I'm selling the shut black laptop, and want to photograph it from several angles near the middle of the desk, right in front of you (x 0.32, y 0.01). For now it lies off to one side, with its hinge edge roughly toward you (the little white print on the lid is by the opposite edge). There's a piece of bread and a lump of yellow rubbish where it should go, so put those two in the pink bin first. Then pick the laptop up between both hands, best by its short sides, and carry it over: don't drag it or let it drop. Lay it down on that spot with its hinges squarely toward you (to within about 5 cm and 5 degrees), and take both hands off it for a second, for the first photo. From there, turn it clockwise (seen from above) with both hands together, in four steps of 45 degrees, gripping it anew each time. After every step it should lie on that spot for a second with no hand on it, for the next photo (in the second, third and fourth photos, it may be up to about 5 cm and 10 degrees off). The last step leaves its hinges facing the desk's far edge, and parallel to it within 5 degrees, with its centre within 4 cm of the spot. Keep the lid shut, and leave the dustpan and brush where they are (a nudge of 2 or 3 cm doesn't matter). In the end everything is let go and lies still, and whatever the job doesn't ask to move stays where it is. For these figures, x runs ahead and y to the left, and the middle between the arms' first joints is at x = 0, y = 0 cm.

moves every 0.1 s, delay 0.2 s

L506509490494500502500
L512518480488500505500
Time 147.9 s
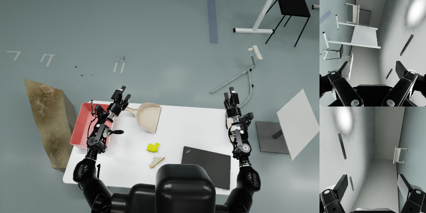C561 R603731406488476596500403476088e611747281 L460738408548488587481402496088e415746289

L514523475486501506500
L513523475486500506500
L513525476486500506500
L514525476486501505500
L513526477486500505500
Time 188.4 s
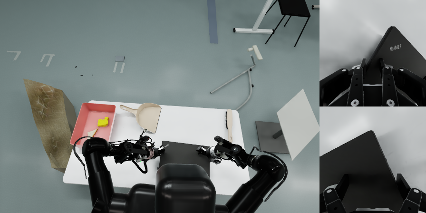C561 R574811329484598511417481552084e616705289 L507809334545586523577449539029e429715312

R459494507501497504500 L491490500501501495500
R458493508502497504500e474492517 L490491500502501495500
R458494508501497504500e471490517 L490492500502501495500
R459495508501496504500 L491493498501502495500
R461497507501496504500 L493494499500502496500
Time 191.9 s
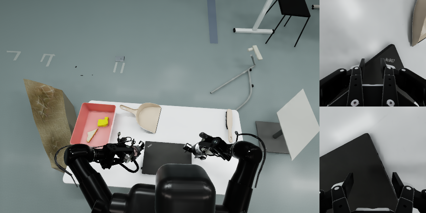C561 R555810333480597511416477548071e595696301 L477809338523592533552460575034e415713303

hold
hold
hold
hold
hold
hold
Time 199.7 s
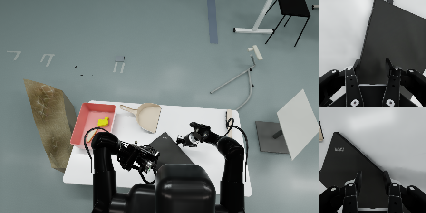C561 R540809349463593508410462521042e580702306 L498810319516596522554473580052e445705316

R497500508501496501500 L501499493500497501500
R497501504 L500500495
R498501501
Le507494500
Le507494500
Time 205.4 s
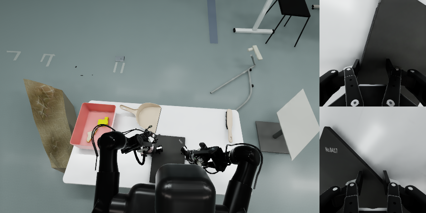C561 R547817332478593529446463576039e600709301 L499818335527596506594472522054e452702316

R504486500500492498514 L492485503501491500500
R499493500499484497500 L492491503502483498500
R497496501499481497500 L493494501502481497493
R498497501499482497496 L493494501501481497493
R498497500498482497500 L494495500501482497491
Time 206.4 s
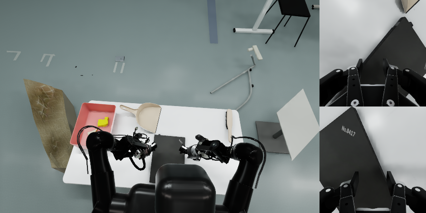C561 R546811332473595515417469546054e597701301 L493810337526594522574466558042e441698314

R501499502500496499500 L499499499500496499500
R503500501
hold
hold
hold
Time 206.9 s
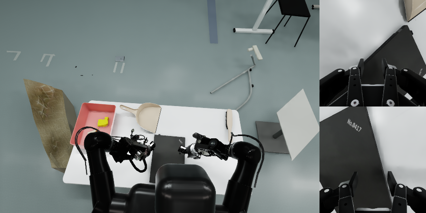C561 R545810332473596510411471536056e595700302 L492809337525593526565464567039e439699314

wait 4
R499510500500501500500 L500511501500501500500
R498521499500502500500 L501521501500502501500
R497524497 L502523500
R495519498 L505519499
R494512500 L506513499
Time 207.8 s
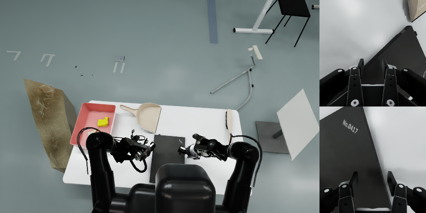C561 R545815332474596511412471537056e594703303 L492814337525593525566464566039e440703315

R494507500 L506508499
R493504500 L507503500
R491502500 L508501500
R490500499 L509500500500501499500
R491499499500499501500 L509499500
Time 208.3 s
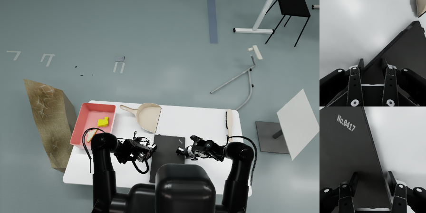C561 R543819332474596511412472537056e592707304 L495818337525594525566465566039e443707316

R490497500500499502500 L511498499500501498500
R487496500500499503500 L514496499500502497500
R484494500500499504500 L517494499501503496500
R481492500501498504500 L520492499501503495500
R482488501501498504500 L519488499501503495500
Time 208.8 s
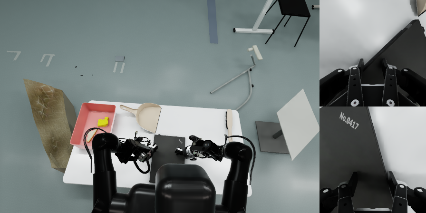C561 R541819332474596511411472537058e591707305 L496819337524594525566465566039e444707316

R482484501501499505500 L518484500501503495500
R483483500500502505500 L519483503501505496500
R483483498500504505500 L519484504501508496500
R484485496501509505500 L521487507501513496500
R484487494502513506500 L521490509500516496500
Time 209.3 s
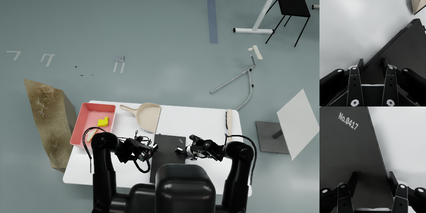C561 R542817332476596512412473539059e591705304 L497816337525594524568465565039e444705316

R483489492502514506500 L523493510500518496500
R482491492502515506500 L524495509500520496500e507503501
R481491493502516506500 L525496507499520496500e508505502
R482491494502516505500 L527497505498519496500
R482491496503516505500 L528497504499520496500
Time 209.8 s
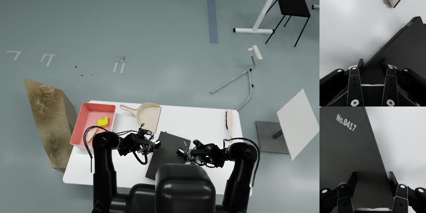C561 R543815326480596519428472564059e594706303 L501814343531594515584465541040e447704316

R480491497503515506500 L528498501498520496500
R479491498503515506500 L528499499497519496500
R479491499504515505500 L529499497497519496500
R479492502505513505500 L527500495498517496500
R480493504505510505500 L527501492497514496500e511516500
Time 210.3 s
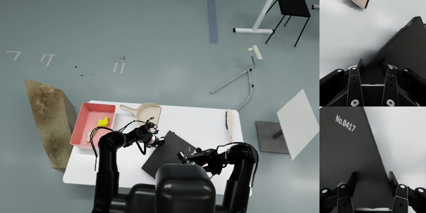C561 R542815320487596524449473582059e595710303 L506814349534594506593466516040e452707317

R484495509506505503500 L525502490496510495500e507517500
R485497511505503503500 L523504488496507495500
R486498513505501504500 L520505486496505495500
R488498515505500504500 L519504486496503495500
R489499513505499504500e486492502 L517503486496502496500
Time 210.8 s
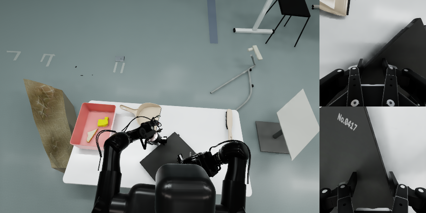C561 R539817317490596526463472589059e587709306 L509817351534594501594466501040e456713317

R489499512504499503500e482488503 L515502487497502496500
R492497510504498502500 L510500492498502497500
R494498507503499502500 L506499496499501498500e495506500
R497499503501500501500e489493501 L502499499499500499500e493506500
R499501499e486491501 L499499502499498499500
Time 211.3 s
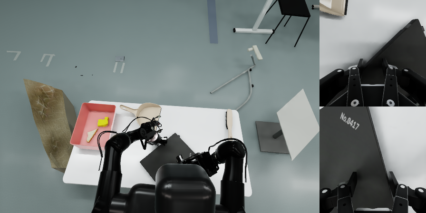C561 R539819316490596526463472589059e582707306 L510819351534594500594466500040e456716316

R501497497 L496496505
R503494494500499500500 L494492508
R505487493 L493486510
R506482494e495475496 L494481509
R503481496e491473495 L496480506
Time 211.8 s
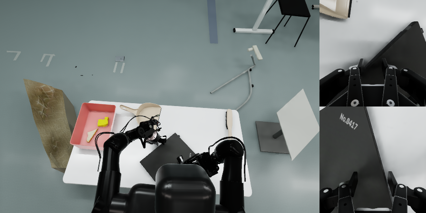C561 R540817314489596526463471588057e580704306 L509817352535594499594465502039e454716316

R502482498 L498480504
R500490499 L499488502
R499496500 L499495502
hold
hold
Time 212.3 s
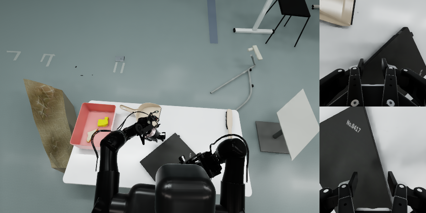C561 R542810313489596526463472588057e579694305 L507809355536593500593464502039e451710317

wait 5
R501500511500494501500 L496501489500492501500
R503500523501488502500 L492501478500484502500
R508499533503487501494 L490501469498482502507
R509499532503487500494 L490500469498482502507
R508499532502487500494 L490500470498482502509
R508500532502487501500 L491500470498481501506
